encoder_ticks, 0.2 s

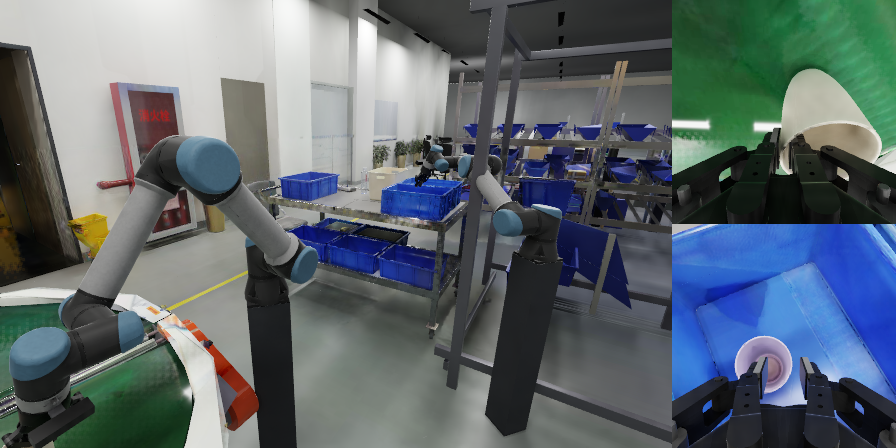R joints -188 -27 31 -120 -79 -22, 981 -556 222, 45 13 -88, 29 -96 0, 30. L joints -55 -51 104 -147 -115 -99, -382 1085 25, 31 29 -91, -69 73 0, 7. Camera -1053 665 646, 91 -27 -30, -29 -96 0
-90,1741,2399,685,1153,1795,30,1425,1473,3230,376,744,925,7

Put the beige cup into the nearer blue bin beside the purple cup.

-90,1741,2399,685,1153,1795,30,1424,1450,3229,400,744,925,0
